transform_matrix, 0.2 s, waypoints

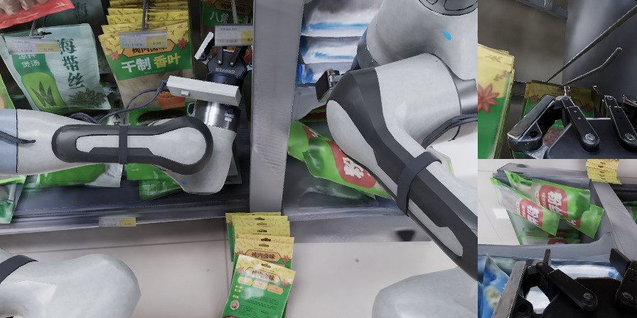R 344 -187 567, 46 -3 -89, -3 100 -4, 88. L 605 -16 535, 77 -28 58, -40 -91 9, 37. Camera -212 59 1130, 62 -6 -78, -10 -100 0
right matrix: -0.885 -0.026 0.465 0.344 -0.044 0.999 -0.026 -0.187 -0.463 -0.043 -0.885 0.567; gripper: 0.088
left matrix: -0.502 -0.398 0.768 0.605 0.299 -0.913 -0.278 -0.016 0.811 0.090 0.578 0.535; gripper: 0.037

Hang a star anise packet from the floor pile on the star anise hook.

left matrix: -0.464 -0.585 0.665 0.525 0.352 -0.811 -0.467 0.012 0.813 0.017 0.582 0.528; gripper: 0.038
